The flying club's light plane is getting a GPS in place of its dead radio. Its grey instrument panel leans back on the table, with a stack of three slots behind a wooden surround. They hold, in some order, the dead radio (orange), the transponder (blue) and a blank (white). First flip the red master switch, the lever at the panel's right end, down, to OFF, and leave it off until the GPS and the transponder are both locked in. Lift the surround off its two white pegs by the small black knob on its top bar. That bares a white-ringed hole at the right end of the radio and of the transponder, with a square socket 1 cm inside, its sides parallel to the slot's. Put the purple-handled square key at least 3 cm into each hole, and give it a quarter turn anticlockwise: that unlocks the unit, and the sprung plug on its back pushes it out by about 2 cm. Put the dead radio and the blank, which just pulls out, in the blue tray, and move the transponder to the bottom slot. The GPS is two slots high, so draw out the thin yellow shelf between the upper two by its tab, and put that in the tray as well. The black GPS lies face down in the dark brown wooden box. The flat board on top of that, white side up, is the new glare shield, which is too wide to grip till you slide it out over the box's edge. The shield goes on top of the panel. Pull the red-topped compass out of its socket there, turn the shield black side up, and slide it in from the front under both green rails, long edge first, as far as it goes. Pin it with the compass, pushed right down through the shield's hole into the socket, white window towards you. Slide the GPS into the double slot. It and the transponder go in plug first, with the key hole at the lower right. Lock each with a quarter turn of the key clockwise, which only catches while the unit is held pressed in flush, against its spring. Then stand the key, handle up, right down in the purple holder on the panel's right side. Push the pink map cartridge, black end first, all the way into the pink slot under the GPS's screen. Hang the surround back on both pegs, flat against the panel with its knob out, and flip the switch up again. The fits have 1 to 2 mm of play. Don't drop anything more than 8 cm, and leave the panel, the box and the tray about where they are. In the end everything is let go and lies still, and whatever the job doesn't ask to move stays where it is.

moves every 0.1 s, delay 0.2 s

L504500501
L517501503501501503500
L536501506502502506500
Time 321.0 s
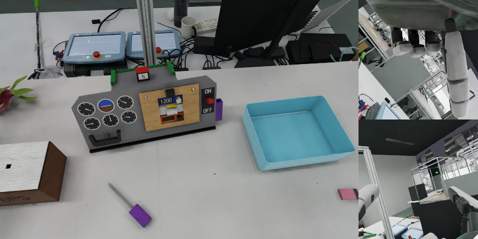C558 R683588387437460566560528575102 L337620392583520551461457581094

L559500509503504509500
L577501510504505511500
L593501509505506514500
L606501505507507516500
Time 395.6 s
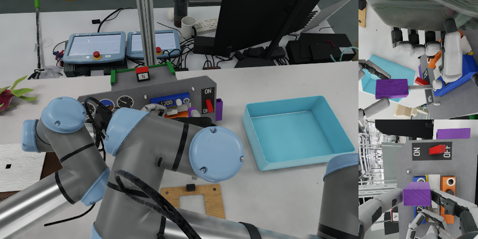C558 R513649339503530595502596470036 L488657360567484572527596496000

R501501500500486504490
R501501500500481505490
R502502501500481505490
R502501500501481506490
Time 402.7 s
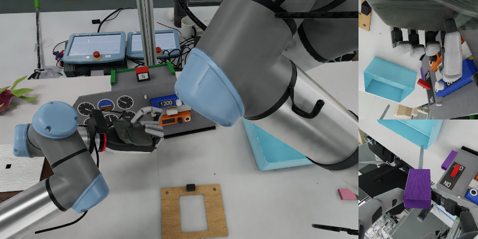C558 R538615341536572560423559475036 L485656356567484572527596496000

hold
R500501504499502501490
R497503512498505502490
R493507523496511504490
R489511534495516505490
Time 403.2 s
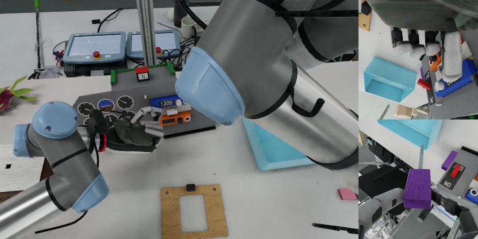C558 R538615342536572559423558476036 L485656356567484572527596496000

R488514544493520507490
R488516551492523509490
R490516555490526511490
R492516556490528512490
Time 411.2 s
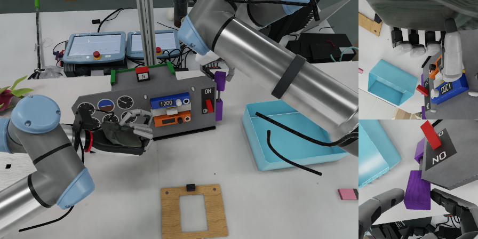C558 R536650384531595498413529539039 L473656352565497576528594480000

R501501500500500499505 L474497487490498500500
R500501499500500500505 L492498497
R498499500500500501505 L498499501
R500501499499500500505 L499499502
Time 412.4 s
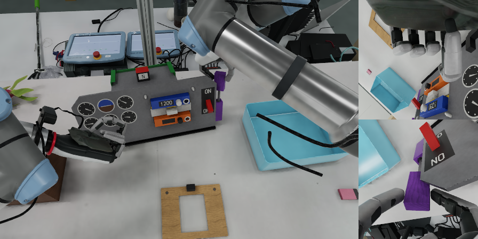C558 R536650384531595498413529539039 L457656343561514578529588462000

R500500500500500500505
R501500501500501500505
R500501499500500500505
R500501499500500500505
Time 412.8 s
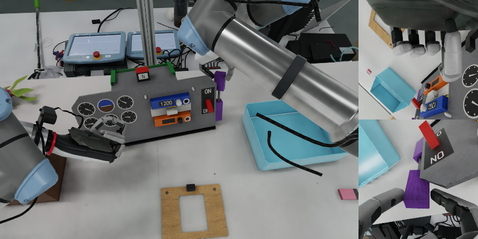C558 R535649385531595498413529540039 L457656343561514578529588462000

R500499500500500500505
R502502499500500500505
R501502499500500500505
R500500501500500500505
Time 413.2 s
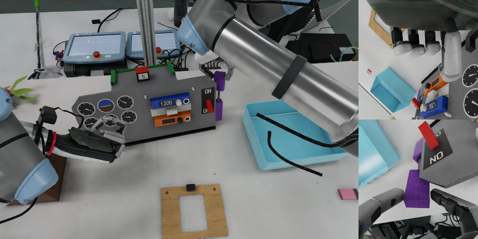C558 R535649385530595498413529540039 L457656344561514578529588462000

R500501500500500500505
R499500499500500500505
R498498500501500500505
hold
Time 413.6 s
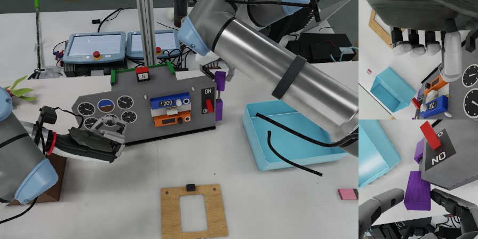C558 R536650384531595498413529540039 L457656344561514578529588462000

hold
hold
hold
R498490504502497500500
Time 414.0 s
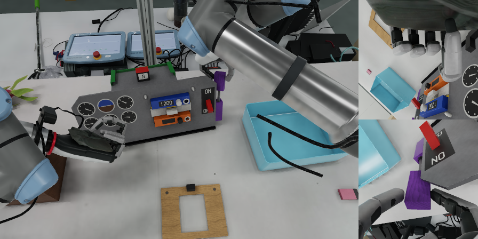C558 R536650384531595498413529540039 L457656344561514578529588462000

R494466513509492501500
R490435522518487502500
R491413526525484502505
R495416520525486501500
R499437512518490500500
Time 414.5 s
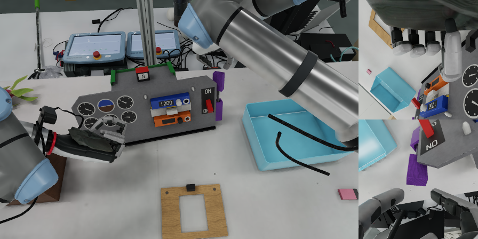C558 R532635389528595515408522533039 L457656344561514578529588462000

R502469505509496500500
R504492502
R504500501
R503500501
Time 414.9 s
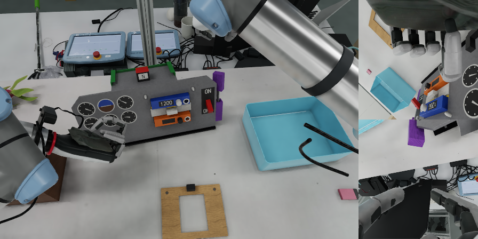C558 R530615393525590536405515526039 L457656344561514578529588462000

R503500500
R502500500
hold
hold
R497506501502497500500
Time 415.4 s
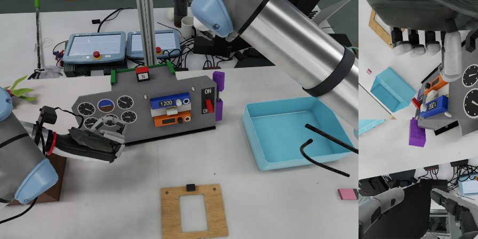C558 R531615393525590536405515527039 L457656344561514578529588462000

R485523500509491501500
R467543493518484503500
R449554476525478506500
R441547455529477509500
R440528433530478513500
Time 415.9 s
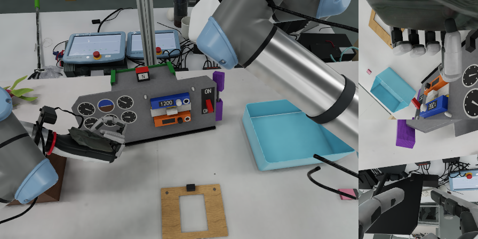C558 R524624392517584551402510516039 L457656344561514578529588462000

R448506416528482517500
R462487413524486518500
R477477424518491516500
R489480449510495511500
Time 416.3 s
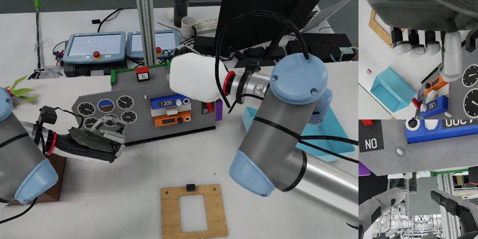C558 R505632368488560579401491491039 L457656344561514578529588462000

R496490475504498505500
R498498492
R498500498
R498500498
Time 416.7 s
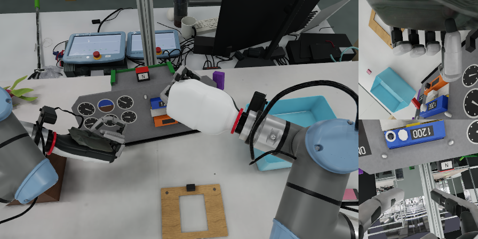C558 R501626352476548585403481483039 L457656344561514578529588462000

R498500498
R498500498
hold
R498513501502500499500
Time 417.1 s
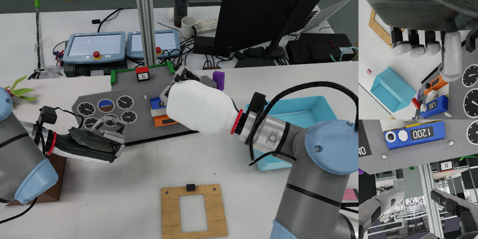C558 R501626352476548585403481483039 L457656344561514578529588462000

R497547504506500496500
R500590503510500491500
R507619497513500487500
R514615490513500487500
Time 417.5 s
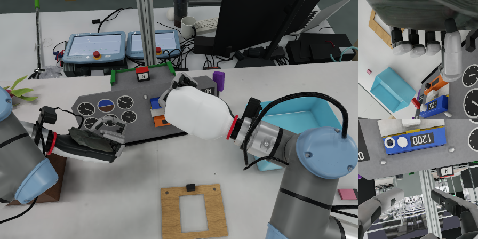C558 R500635352477544587403484482039 L457656344561514578529588462000

R514584488510500490500
R509541493505500495500
R504512498
R502502500
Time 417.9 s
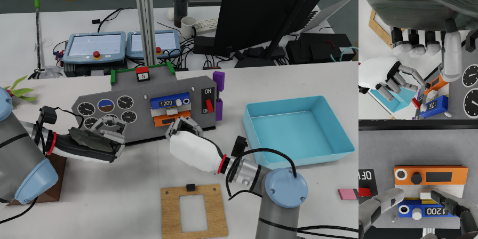C558 R503670349482534592402500481039 L457656344561514578529588462000

R502502500
R502501500
R502501500
hold
hold
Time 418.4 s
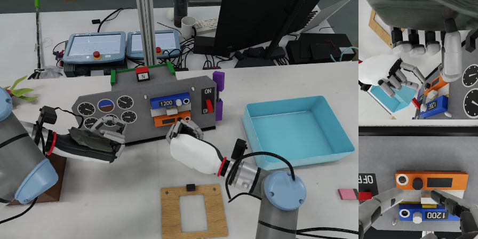C558 R504672349482534592402501481039 L457656344561514578529588462000

hold
R499502503500500500493
R499503506500500500493
R498504508
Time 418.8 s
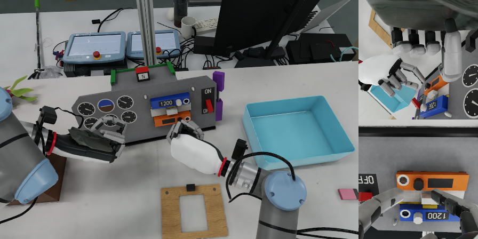C558 R504672349482534592402501481039 L457656344561514578529588462000

R498502507
R498502506
R498501506
R498500505
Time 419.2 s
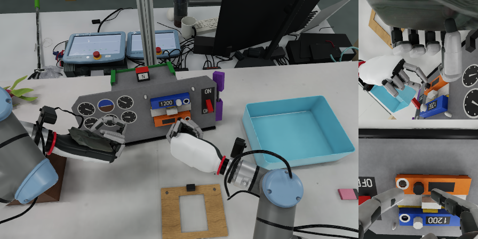C558 R503674351482534592402501481039 L457656344561514578529588462000

R498500504
R499500504
R499500505
R499500505
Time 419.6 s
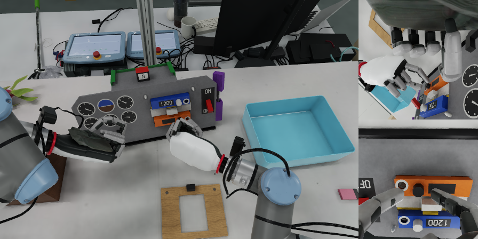C558 R503674352482534592402501481039 L457656344561514578529588462000

R498500504
R498500504
R498499504
R499499504
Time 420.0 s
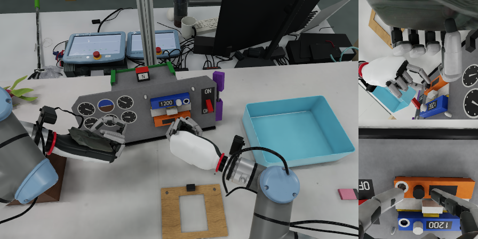C558 R503675353482534592402501481039 L457656344561514578529588462000

R499500504
R499500504
R499500504
R499499504
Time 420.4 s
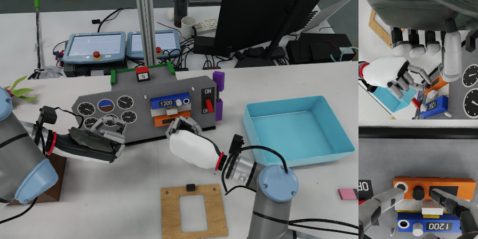C558 R503675354482534592402501481039 L457656344561514578529588462000

R498500504
R498500504
R498500504
R499499503
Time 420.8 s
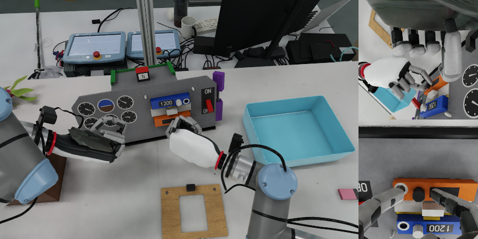C558 R503675355482534592402501481039 L457656344561514578529588462000

R499498502
R500498501
R500498501
hold
R500499501500500501464
R500499501500500501464
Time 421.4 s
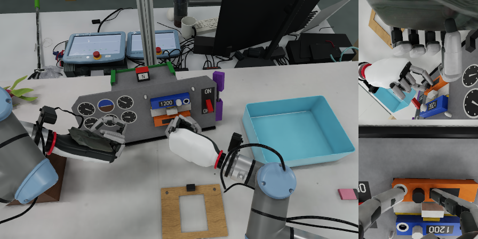C558 R502675356482534592402501481039 L457656344561514578529588462000

R500500500500500500490
R500501500500500500490
R500501500500500500490
hold
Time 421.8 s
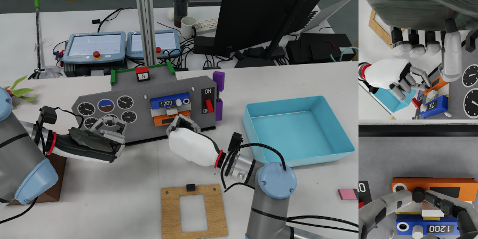C558 R502675356482534592402501481017 L457656344561514578529588462000

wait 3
R501498494
R502496488
R503495484
R503495485
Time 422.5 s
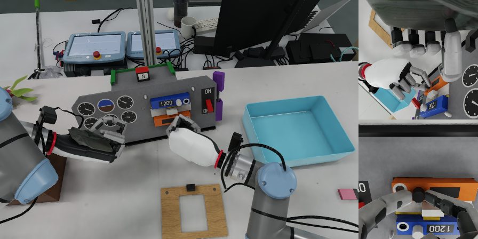C558 R502675355482534592402500481017 L457656344561514578529588462000

R503495485
R503495485
R503495484
R503495484
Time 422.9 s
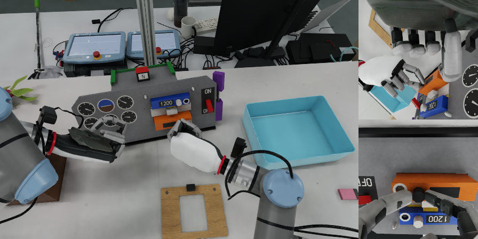C558 R504673350482534592402500481017 L457656344561514578529588462000

R503495484
R503495485
R503494484
R503494485
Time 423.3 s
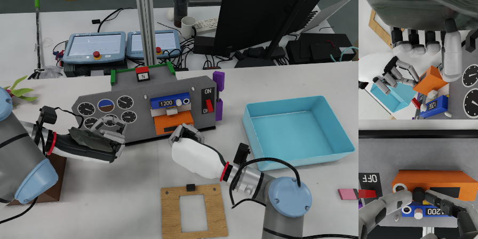C558 R505671345482534592402500481017 L457656344561514578529588462000

R503495485
R503496487
R502496487
R502496489
